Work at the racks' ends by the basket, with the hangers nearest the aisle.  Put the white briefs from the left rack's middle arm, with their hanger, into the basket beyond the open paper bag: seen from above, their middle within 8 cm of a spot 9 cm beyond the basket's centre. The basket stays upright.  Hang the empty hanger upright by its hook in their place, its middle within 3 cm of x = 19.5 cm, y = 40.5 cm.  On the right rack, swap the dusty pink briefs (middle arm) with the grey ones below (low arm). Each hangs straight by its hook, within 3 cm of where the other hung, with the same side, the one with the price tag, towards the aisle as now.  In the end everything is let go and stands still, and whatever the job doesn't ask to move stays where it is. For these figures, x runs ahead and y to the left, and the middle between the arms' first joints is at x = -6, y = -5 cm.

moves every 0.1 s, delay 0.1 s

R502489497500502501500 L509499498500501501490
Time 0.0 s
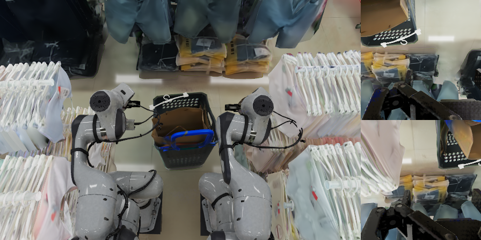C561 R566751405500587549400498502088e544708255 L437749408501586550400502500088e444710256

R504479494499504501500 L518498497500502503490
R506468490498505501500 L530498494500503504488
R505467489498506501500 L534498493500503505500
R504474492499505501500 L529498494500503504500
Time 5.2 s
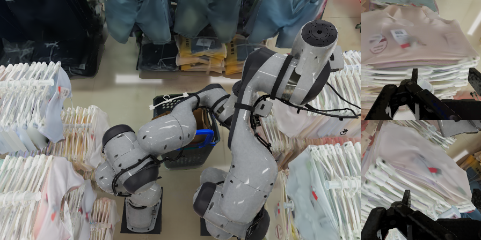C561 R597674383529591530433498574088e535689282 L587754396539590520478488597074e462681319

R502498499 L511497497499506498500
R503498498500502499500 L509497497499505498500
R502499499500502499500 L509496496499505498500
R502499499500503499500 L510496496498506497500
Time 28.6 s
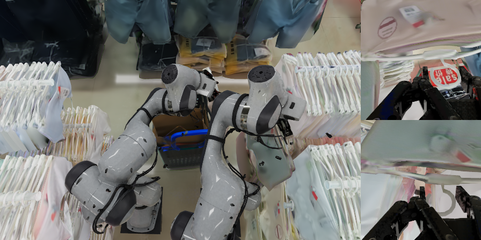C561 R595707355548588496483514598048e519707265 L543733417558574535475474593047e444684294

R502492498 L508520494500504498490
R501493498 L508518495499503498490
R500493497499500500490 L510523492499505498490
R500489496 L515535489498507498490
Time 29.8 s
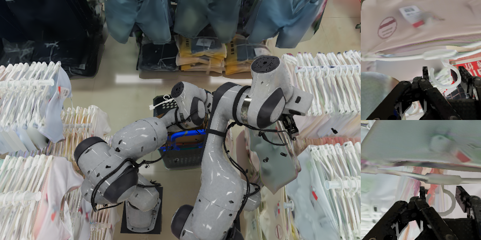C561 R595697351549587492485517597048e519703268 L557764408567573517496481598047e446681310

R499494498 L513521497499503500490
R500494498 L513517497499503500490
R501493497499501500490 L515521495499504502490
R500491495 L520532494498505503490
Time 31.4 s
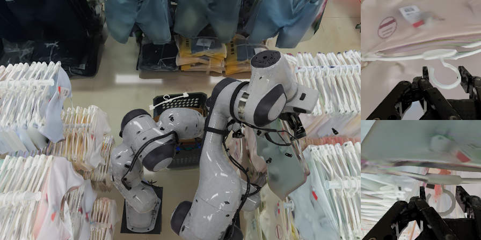C561 R595687345553584489486522597048e519702271 L583804396551586500516491598047e475686336

R500496498 L511520493501500505490
R500498500 L506518496500499503490
R500497500 L503524495500498504490
R499496499500499499490 L507532491501498505490
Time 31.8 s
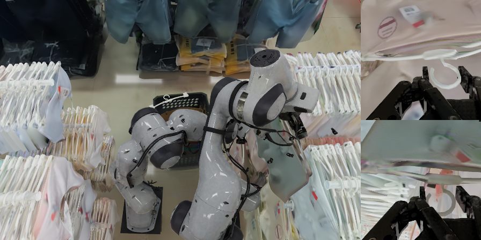C561 R595685344553584488486523596048e519702271 L586813394546589500515492598047e482689339

R498497499 L510533494501498504490
R497499500500498500490 L507530497500497502490
R498500500 L503524500
R498501500 L503523501501497501490
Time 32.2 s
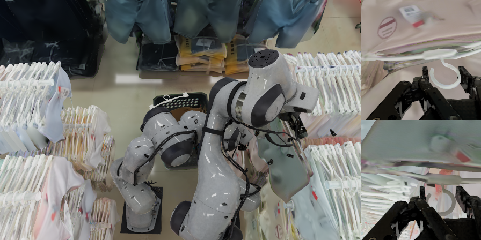C561 R594684343554583489484523596048e518702270 L589828391541591502512492599047e490695344

R497501501500498500490 L502519502
R497501502 L501521504501497501490
R498502501 L501514503
R499502501500499501490 L502509501
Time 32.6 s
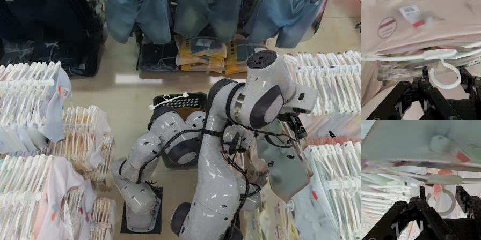C561 R594684343554583489482524596048e519702270 L590835392540592504509492599047e495700347

R499502502 L501508502500499499490
R498501501 L501511503
R498501501501499500490 L501510503501499500490
R498501501 L502506501
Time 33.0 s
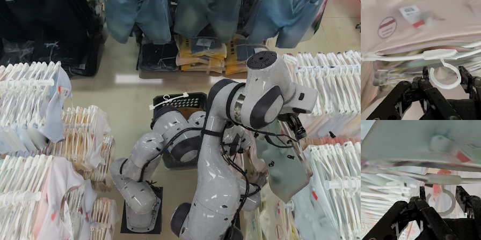C561 R593684343554584490481524595048e519702270 L591839393541591505508492599047e497702349

R498501501 L501505501501498500490
R499502502500499500490 L500507502
R500501502 L500506502
L501503500
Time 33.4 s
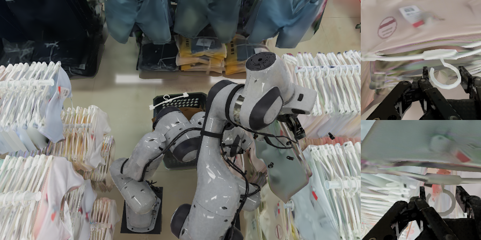C561 R593685343554584491481523595048e519703269 L591842393540591506506491599047e498704350

hold
hold
hold
hold
hold
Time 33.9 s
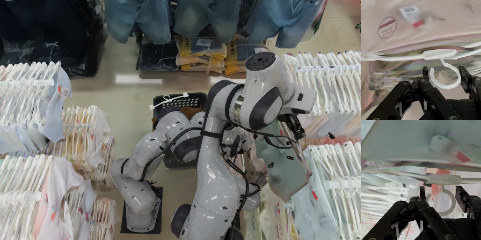C561 R593685343554584491481523595048e519703269 L591842394540591506506491599047e499704350

hold
L500502499
L501503499
L504502499499499499490
L507501500
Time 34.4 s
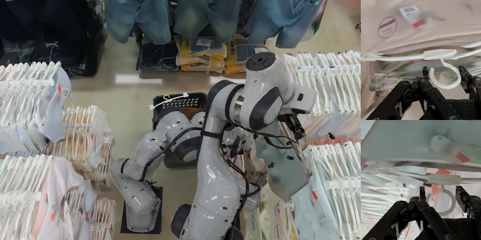C561 R593685343554584491480523595048e519703269 L591842393541591506505491599047e499705350

L509500501499499498490
L509501500
L509501500499499498490
L508500500499499498490
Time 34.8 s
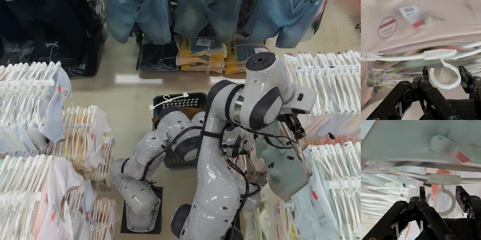C561 R593684343554584491480523595048e519703269 L594842393542590505504492600047e500706352

L508500501499499497490
L507500501
L506503501499499497490
L503506500498499497490
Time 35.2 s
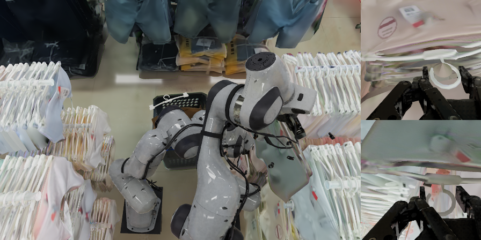C561 R593684343554584491480523595048e519703269 L597842393545589505503493600047e499708355

L501508501498499496490
L501505502
L502501500
hold
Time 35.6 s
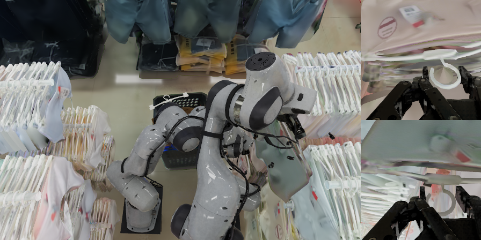C561 R593684343554584491480523595048e519703269 L598845393548587504502495600047e498710360

hold
hold
hold
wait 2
L501500500500500500514
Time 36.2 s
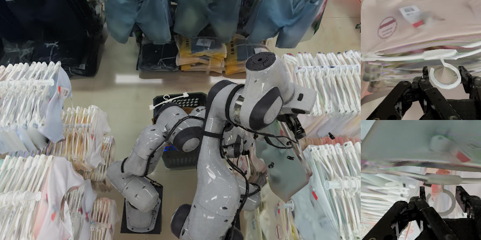C561 R593684343554584491480523595048e519703269 L598845393548587504501495600047e498710360

L501500500500500500514
L500500500500500500514
L500500500500500500509
hold
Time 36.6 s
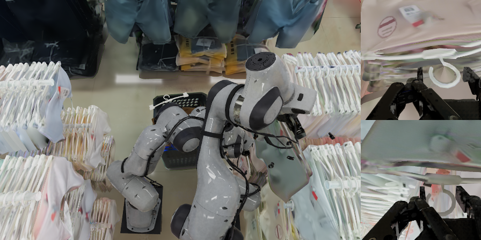C561 R593684343554584491480523595048e519703269 L598845393549587504501495600061e498710359

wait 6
L496494500501499502500
L492488499503499504500
L489477500504498506500
L489471502504497506500
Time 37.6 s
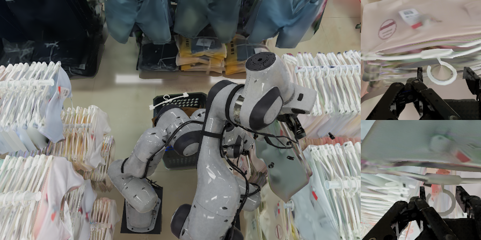C561 R593684343554584491480523595048e519703269 L596840393545589508500491600061e498706352

L488469508503498505500
L487468509501499505500
L488473509501499504500
L487473510500499504500
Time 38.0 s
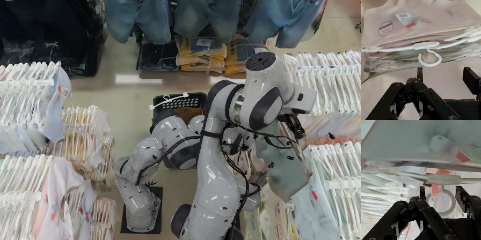C561 R593684343554584491480523595048e519703269 L592829396539591511499489599061e496698342

L485474511500498503500
L482471514499498504500
L489481508
L487485507499500502500
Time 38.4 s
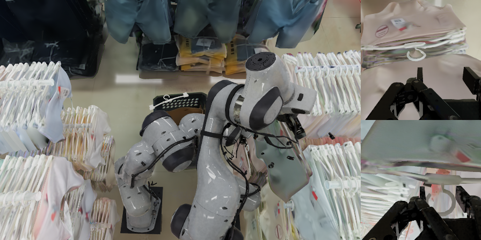C561 R593684343554584491480523595048e519703269 L585817401534593511497489599061e488692338

L482484511499499501500
L474475515498498502500
L482481508
R499502502 L483488507498499501508
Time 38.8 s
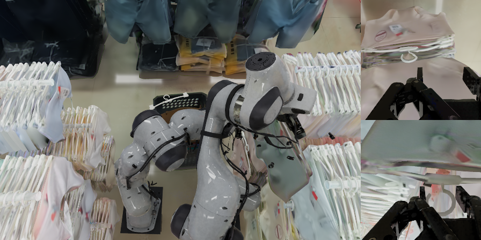C561 R593684343554584491480523595048e519703269 L578810406532594510496491600061e482689337

R499504503 L479489509498498500508
R499506505501500501490 L470481514497498500506
R499505503 L479484508
R498513510501501501490 L481490507498499500505
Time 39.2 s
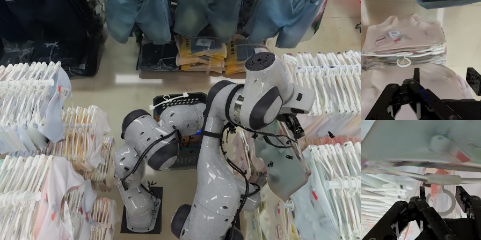C561 R593686345553584491480522595048e519703269 L568804411532595507493494600069e474686336

R497523518502502501490 L477491509498497500505
R497530524502502501490 L467486513497497500505
R498517513 L479488506
R498516511501502501490 L486494504498499500500
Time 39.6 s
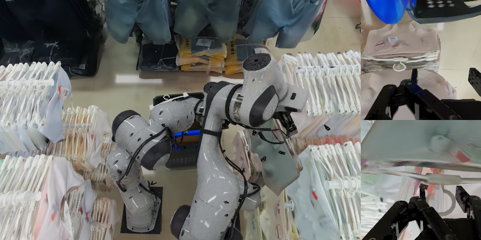C561 R592695352552585492482521596048e518703269 L558800415531595506490498599075e468684335

R497522516502502501490 L485496505498498500500
R497532524502502501490 L476492509498498500500
R498521516 L483492505
R497519512502502501490 L488495503499499500500
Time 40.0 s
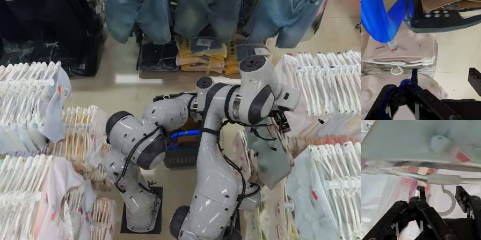C561 R591703358551586492484518597048e518704268 L552798417531595504487500599074e465683334

R497523515502502501490 L487497505498498500500
R497533522501502501490 L479494509498498499500
R498522515 L485494505
R498519513502502501490 L488496503499499499500
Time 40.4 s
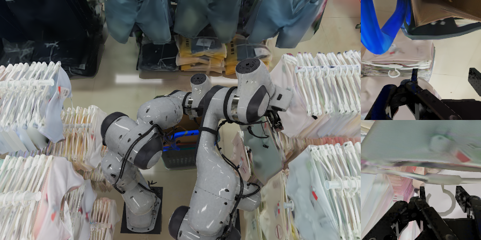C561 R590714365550586493486516598048e517704269 L544796420531595503485502599074e461682333

R498523515502502501490 L488497504498498500500
R498533521502502501490 L482495508498498500500
R499523515 L488495504
R499519513501502500490 L489496503499499499500
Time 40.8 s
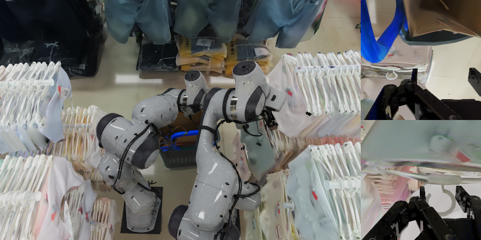C561 R589724372549587494487514598048e517703270 L539795423531595502482504598074e459682333

R498523515501503500490 L487497504498498499500
R498534522502502500490 L482495507
R501523515 L489496503
R501519512502502500490 L491497503499499499500
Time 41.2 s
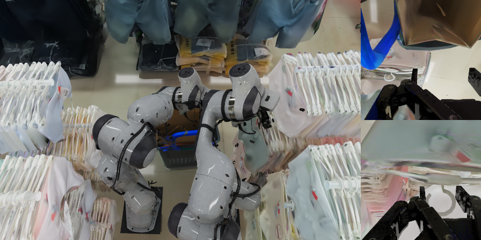C561 R589734378549587495489512599048e517702272 L533794425531595501480505598074e456681332

R500523514 L486497505498498500500
R500532519501502500490 L481495507
R503531519502502499490 L482495507499499499500
R503524515 L486497505499498499500
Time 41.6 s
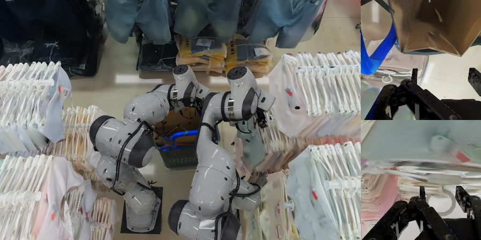C561 R589744384549587496492510599048e517700275 L526793427531595500478507597074e455681332

R502521513501502499490 L487498504
R502516509 L491497503499499499500
R502512508501501499490 L492497503
R502511506 L493497502
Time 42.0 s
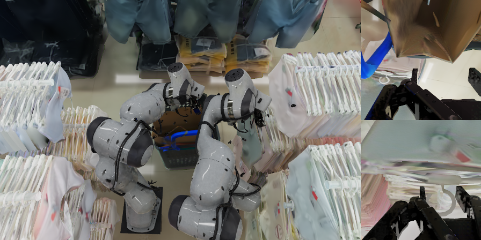C561 R590751388550586496494508599048e517698278 L521792429531595500475509597074e453681332

R502511506 L494497502499499500500
R502508505500501499490 L495497501
R503506505 L496498502
R502506504 L497498502
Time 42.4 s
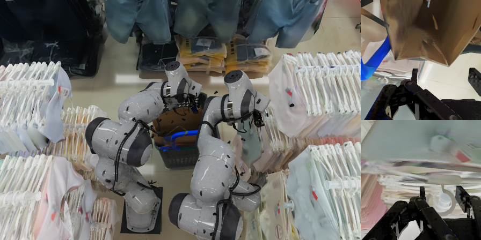C561 R590754391551586496494508600048e517697279 L519792430531595499474509596074e453681332

R503507503501501499490 L496498502
R503507503 L495498501500500499500
R502505502 L497498500
R501502501 L499498499
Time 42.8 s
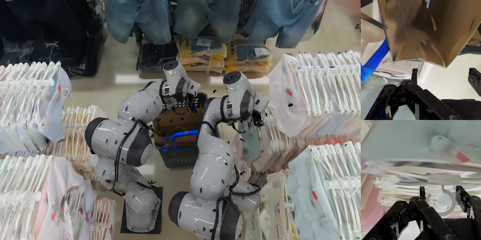C561 R591757392552586497494507600048e517696280 L517791431531595499474509596074e452681332

hold
hold
hold
hold
hold
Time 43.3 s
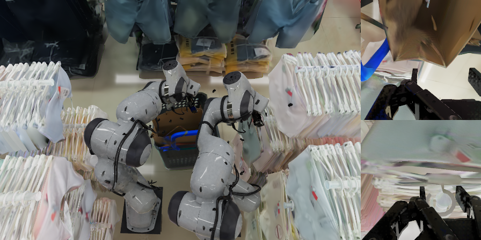C561 R591757392552585497495507600048e517696281 L518791430532595499474510596074e452681331

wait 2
R503501501
R505502503
R506503504
R506504505
R504502502
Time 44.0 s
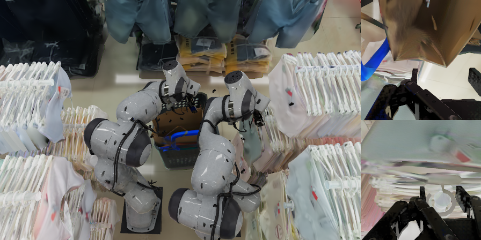C561 R593758393552585496495507600048e517695282 L518791430532595499474510596074e452681331

R505501501
R506499500
R508500500
R508500500
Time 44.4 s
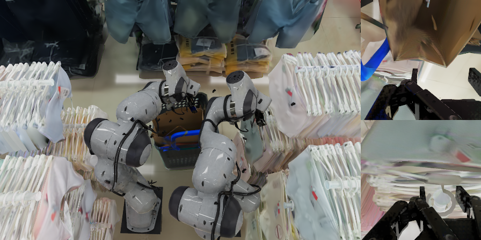C561 R595758393552585496495507600048e517694283 L518791430532595499474510596074e452681331

R508500500
R508500500
R508500500
R508500500
